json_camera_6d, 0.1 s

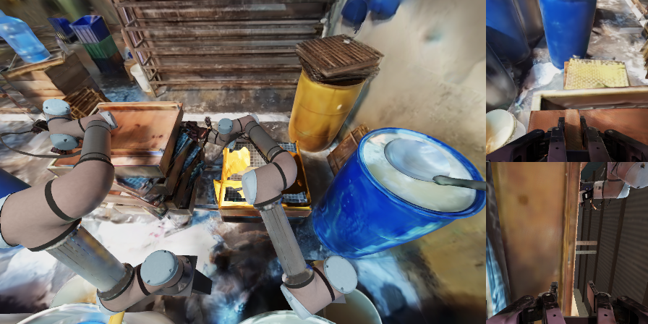R -351 -201 1065, -95 -30 9, 11 -59 -80, 44. L -885 -54 913, -54 52 67, 3 -78 63, 23. Camera 1724, -2 -62 -78
{"right": {"position": [-0.351, -0.201, 1.065], "rotation": [-0.291, 0.746, -0.599, 0.113, -0.595, -0.796], "gripper": 0.044}, "left": {"position": [-0.885, -0.054, 0.913], "rotation": [-0.843, -0.357, -0.402, 0.030, -0.777, 0.628], "gripper": 0.023}}

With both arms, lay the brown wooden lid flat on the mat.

{"right": {"position": [-0.364, -0.194, 1.058], "rotation": [-0.240, 0.754, -0.611, 0.123, -0.601, -0.790], "gripper": 0.044}, "left": {"position": [-0.886, -0.057, 0.911], "rotation": [-0.840, -0.353, -0.413, 0.019, -0.779, 0.627], "gripper": 0.000}}
